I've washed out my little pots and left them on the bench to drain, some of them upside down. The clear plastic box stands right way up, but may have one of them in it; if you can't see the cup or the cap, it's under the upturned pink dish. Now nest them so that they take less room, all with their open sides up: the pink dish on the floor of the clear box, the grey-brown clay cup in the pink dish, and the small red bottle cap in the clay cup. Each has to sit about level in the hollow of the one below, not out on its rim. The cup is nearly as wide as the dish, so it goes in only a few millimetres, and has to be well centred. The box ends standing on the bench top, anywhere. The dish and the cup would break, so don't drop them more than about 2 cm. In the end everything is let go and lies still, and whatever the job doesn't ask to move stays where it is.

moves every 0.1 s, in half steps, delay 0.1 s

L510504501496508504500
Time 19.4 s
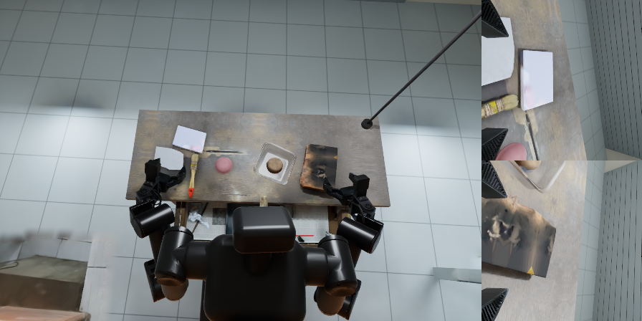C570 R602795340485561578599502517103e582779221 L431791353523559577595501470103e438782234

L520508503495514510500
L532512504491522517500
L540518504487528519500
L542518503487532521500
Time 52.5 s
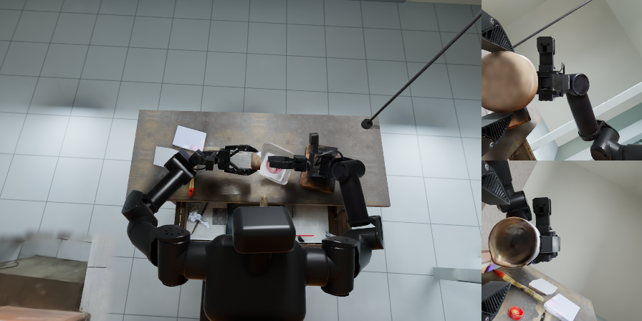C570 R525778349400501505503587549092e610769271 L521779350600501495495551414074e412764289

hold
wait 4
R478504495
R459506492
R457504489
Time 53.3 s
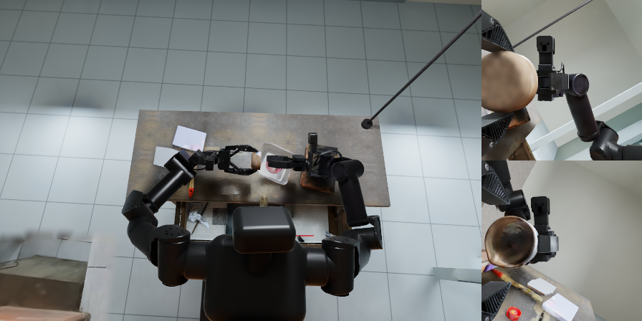C570 R523778349400501506504587549092e609769271 L521779350600501495495551414074e412764289

R465502492
R472502494
R474502496
R480502495
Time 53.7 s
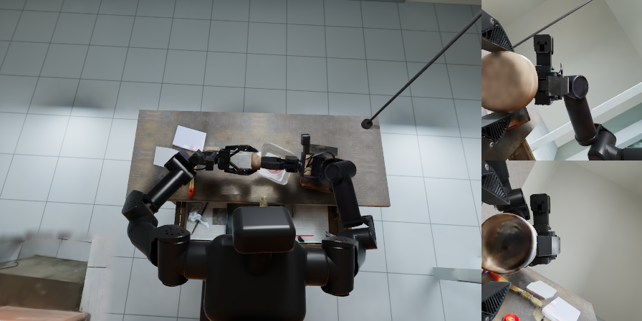C570 R516779348400501506504587549092e605772271 L521779350600501495495551414074e412764289

R484500497
R486500497
R486502497
R486500497
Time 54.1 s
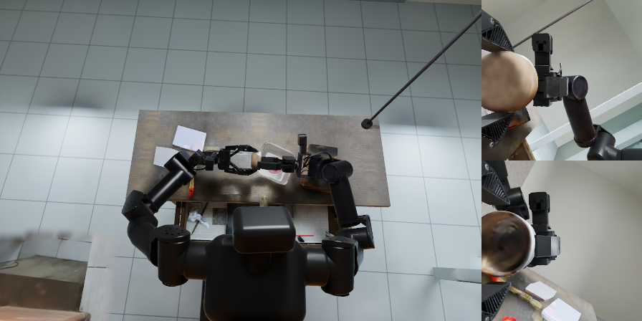C570 R513779348400501506503587549092e603773271 L521779350600501495495551414074e412764289

R488502499
R490500499
R494502498500500500463
R498502498500500500463
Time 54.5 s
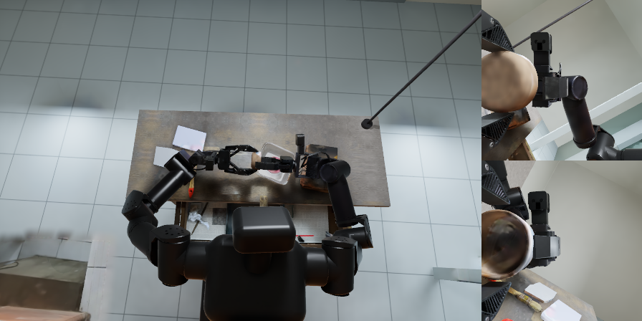C570 R511779348400501505503587549090e602773271 L521779350600501495495551414074e412764289

R498502498500500500469
R498498498500500500482
R498498498500500500482
R498498498500500500482
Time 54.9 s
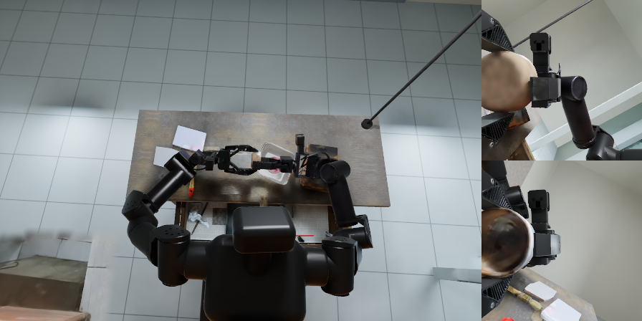C570 R511779348400501506504587549074e602774271 L521779349600500495495551414074e412764289

hold
hold
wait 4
L500500500500500500524
L500500500500500500524
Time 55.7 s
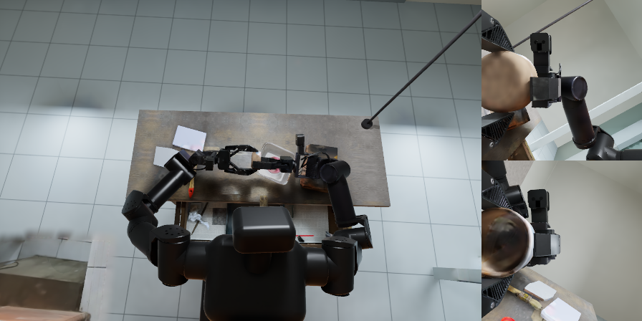C570 R511779348400501506504587549074e602774271 L521779350600501495495551414075e412764289

L500500498500500500521
R504506504 L500498498500502498509
R504506504
R504504504
